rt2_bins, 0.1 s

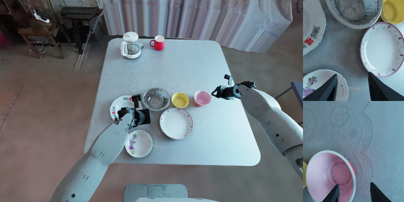R 667 -347 90, 41 33 -85, 0 -93 -36, 41. L 465 80 179, 41 -32 -86, 0 -94 35, 41. Base. Head 0 60. Camera 163 62 866, 50 -1 -87, 1 -100 2

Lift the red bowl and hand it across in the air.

0 127 137 116 128 128 129 136 128 128 128 128 128 128 136 128 128 128 128 128
